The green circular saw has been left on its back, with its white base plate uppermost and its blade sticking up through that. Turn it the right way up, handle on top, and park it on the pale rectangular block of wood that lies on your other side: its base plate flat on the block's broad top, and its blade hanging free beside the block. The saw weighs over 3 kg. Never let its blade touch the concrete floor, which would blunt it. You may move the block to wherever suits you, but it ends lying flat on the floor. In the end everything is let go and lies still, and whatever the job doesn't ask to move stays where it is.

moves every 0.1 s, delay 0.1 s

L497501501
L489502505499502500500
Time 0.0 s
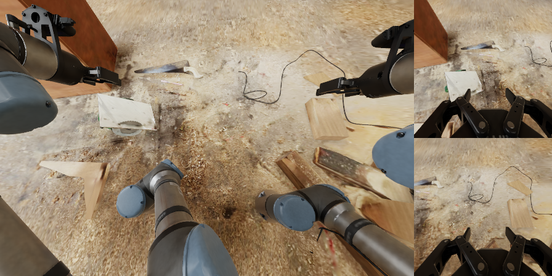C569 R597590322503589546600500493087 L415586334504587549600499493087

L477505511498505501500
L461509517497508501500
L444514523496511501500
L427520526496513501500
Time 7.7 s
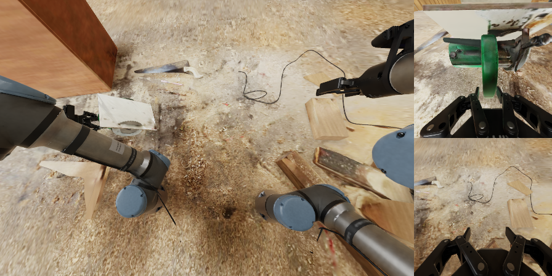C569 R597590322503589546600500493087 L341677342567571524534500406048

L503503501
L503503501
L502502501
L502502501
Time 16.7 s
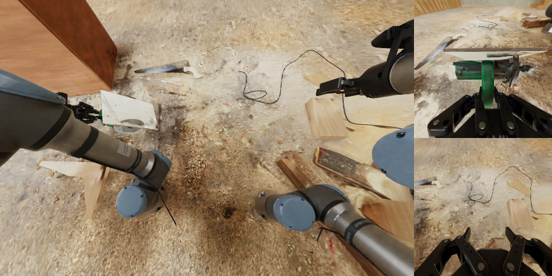C569 R597590322503589546600500493087 L349659346567571524534500406030

L497507497
L497507498
L498506498
L498506498
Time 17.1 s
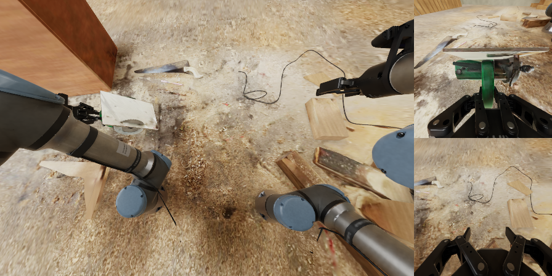C569 R597590322503589546600500493087 L348661345567571524534500406030

L498506498
L498506498
L498506498
L498506498
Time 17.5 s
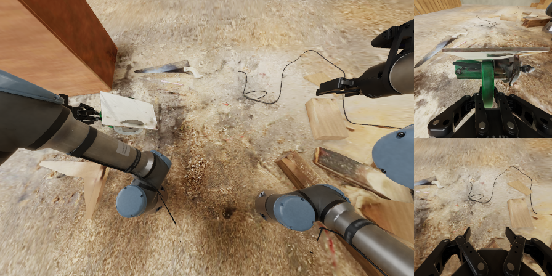C569 R597590322503589546600500493087 L348661345567571524534500406030

L498506498
L498506497
L498506497
L498506497
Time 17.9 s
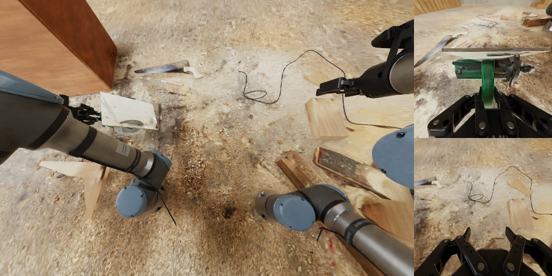C569 R597590322503589546600500493087 L347662345567571524534500406030

L498505498
L499504498500500500518
L499504498500500500518
L499503498500500500518
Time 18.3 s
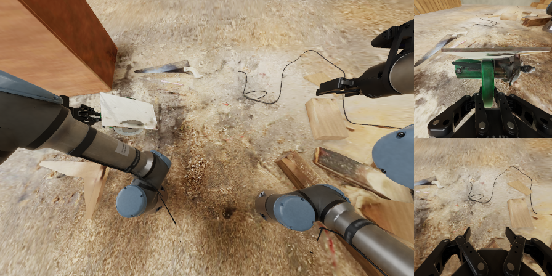C569 R597590322503589546600500493087 L347663345567571524534500406030

L499503498500500500518
L499502498500500500513
L499502499
L500502499
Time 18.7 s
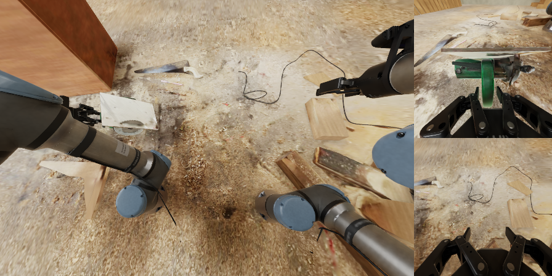C569 R597590322503589546600500493087 L347663345566571525534500406048

hold
hold
hold
hold
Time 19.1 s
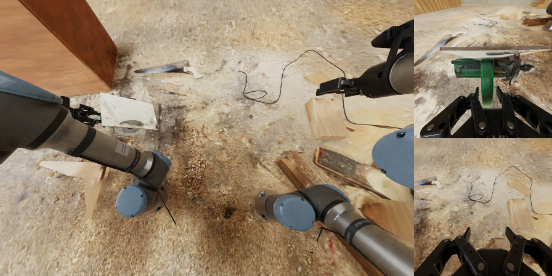C569 R597590322503589546600500493087 L347664344566571525534500406047

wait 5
L499505500
L498510500
L497515500
L496518499
L496518499
L496518498
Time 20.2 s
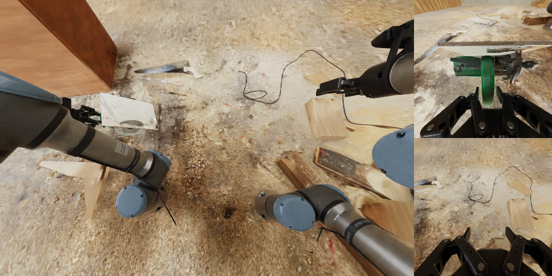C569 R597590322503589546600500493087 L346667345566571525534500406047

L497515498
L497514498
L497513499
L497512499
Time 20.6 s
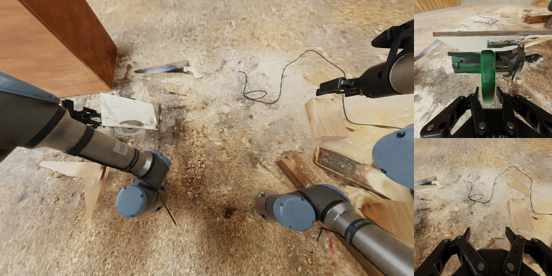C569 R597590322503589546600500493087 L346670344566571525534500406047

L498511499
L498510499
L498509499500501500500
L498509499
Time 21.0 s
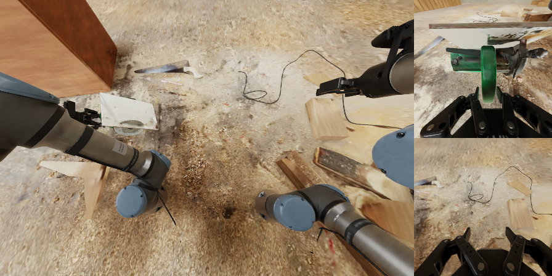C569 R597590322503589546600500493087 L345673344567571525534500406047

L498508499
L498507499
L498506499
L498506499
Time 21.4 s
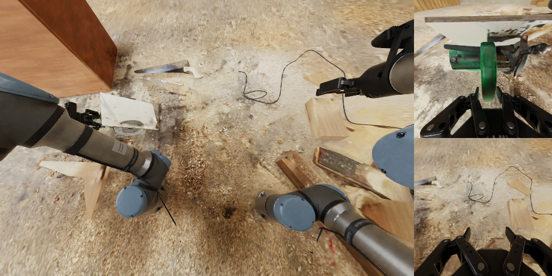C569 R597590322503589546600500493087 L345675344567570524534500406047

L498506499
L498505499
L499505499
L499505499
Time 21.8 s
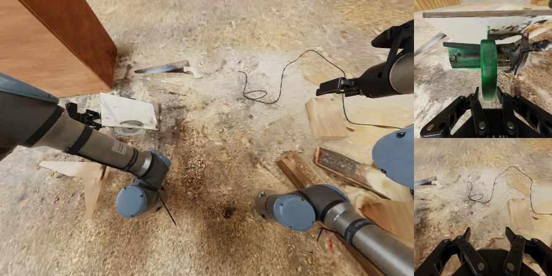C569 R597590322503589546600500493087 L345676344567571524534500406047

L499505499
L499505499
L499505499
L499505499
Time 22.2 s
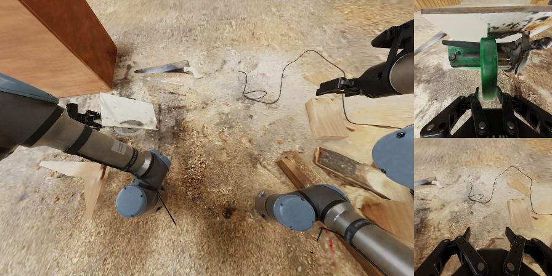C569 R597590322503589546600500493087 L344677344567571524534500406047

L499505499
L499505499
L499504499
L499503499
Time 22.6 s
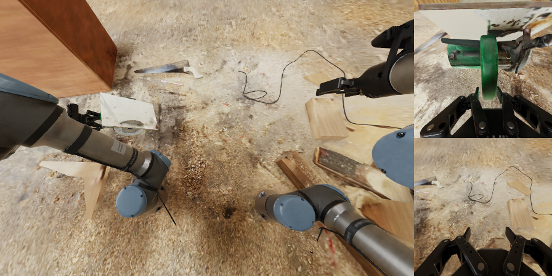C569 R597590322503589546600500493087 L344678344567571524534500406047

L499502499
hold
hold
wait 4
L500499500500500500460
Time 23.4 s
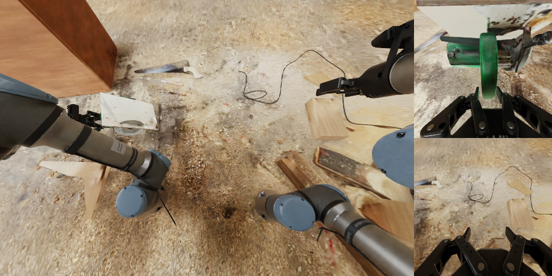C569 R597590322503589546600500493087 L344678344567571524534500406047

L500499500500500500460
L500499500500500500460
hold
L500500500500500500466
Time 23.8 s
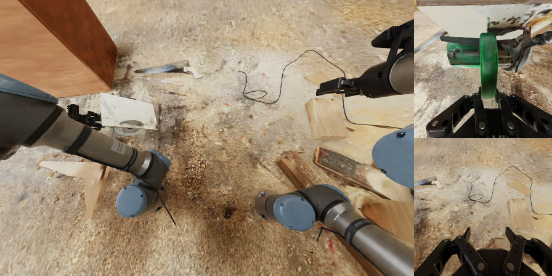C569 R597590322503589546600500493087 L344678344567571524534500406030

L500500500499500500469
L500500500499500500469
L500500500499500500469
hold
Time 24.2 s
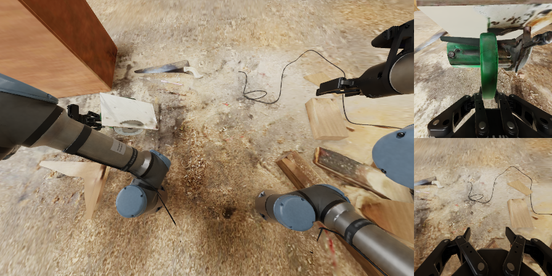C569 R597590322503589546600500493087 L344678344567571524534500406031

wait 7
L500498501
L501497501
L501495501
L502494501
L502491502
L503488502
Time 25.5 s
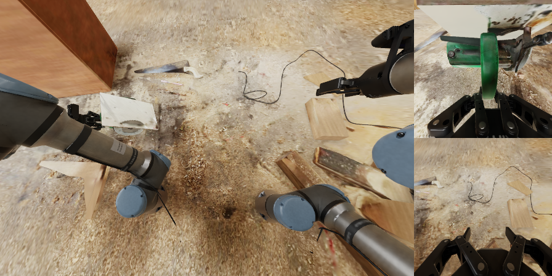C569 R597590322503589546600500493087 L344678344567571523533499406031

L504486502
L505484502
L506481502
L507478502
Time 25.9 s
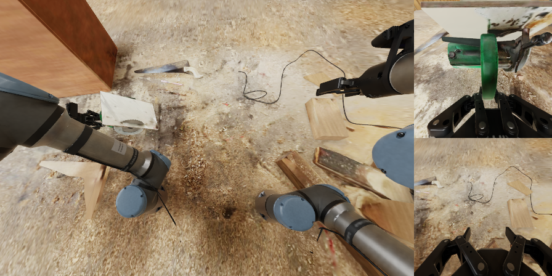C569 R597590322503589546600500493087 L345675344567571523533499406031

L508477503
L508476503
L509475503
L509475503
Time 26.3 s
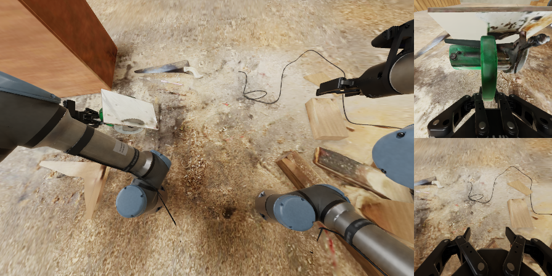C569 R597590322503589546600500493087 L346671345567571523533499406031

L510475504
L510476504
L510476504
L511476504
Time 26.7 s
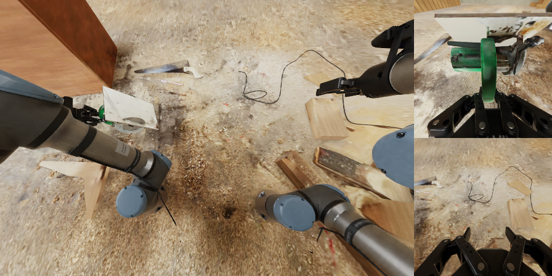C569 R597590322503589546600500493087 L348665345567571523533499406031

L511476504
L512476504
L512477504
L513477504
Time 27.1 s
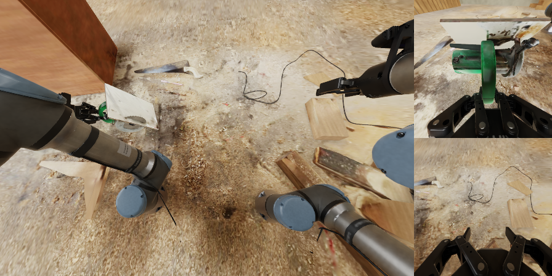C569 R597590322503589546600500493087 L351659346567571523533499406031

L513478504
L513478505
L514478505
L514478505
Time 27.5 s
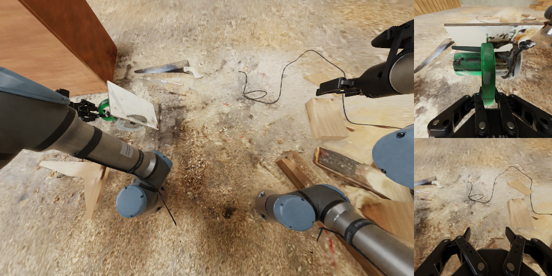C569 R597590322503589546600500493087 L354655347567571523533499406031

L515478505
L515479505
L516479505
L516480505
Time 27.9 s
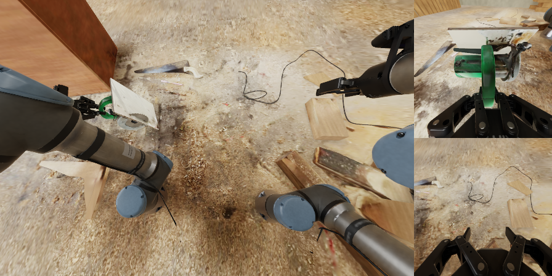C569 R597590322503589546600500493087 L357651349567571523533499406031

L512484504
L509489503
L505493502
L503495501
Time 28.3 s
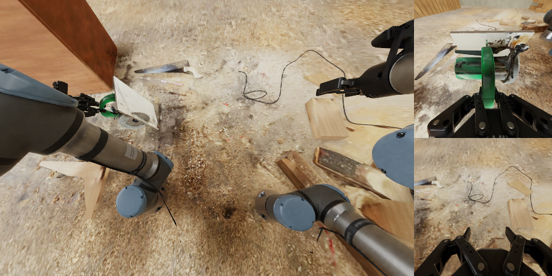C569 R597590322503589546600500493087 L360647350567571523533499406031

L502497500
L501497500
L501498500
hold
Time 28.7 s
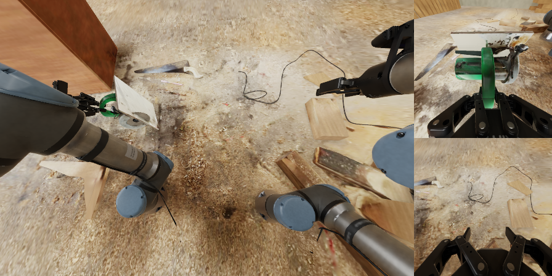C569 R597590322503589546600500493087 L361646350567571523533499406031

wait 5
L501499500
L503497501
L507493502
L510489504
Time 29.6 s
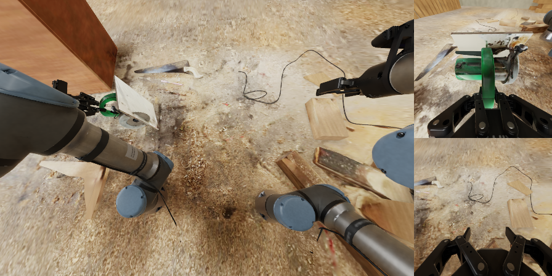C569 R597590322503589546600500493087 L361646350567571523534500406031

L514487505
L516485506
L517485506
L518485506
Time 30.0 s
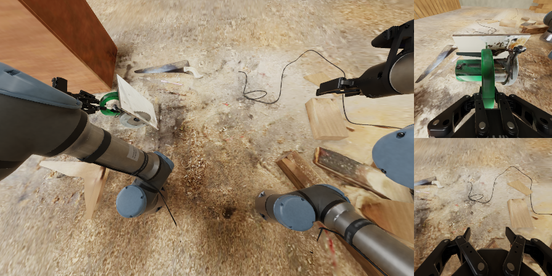C569 R597590322503589546600500493087 L364642351566571523534500406031

L518485506
L519485506
L519486506
L519486507
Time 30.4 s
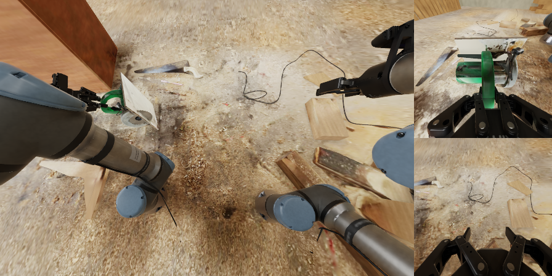C569 R597590322503589546600500493087 L367639352566571523534500406031

L520487507
L520487507
L520487507
L520488507
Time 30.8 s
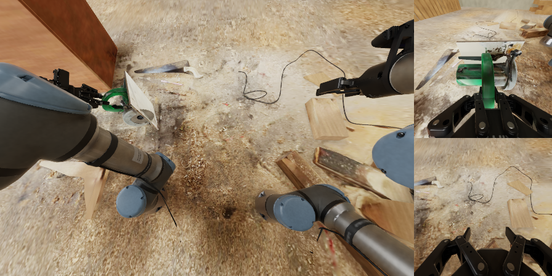C569 R597590322503589546600500493087 L372636354566571523534500406031

L521488507
L521489507
L521489507
L522490507
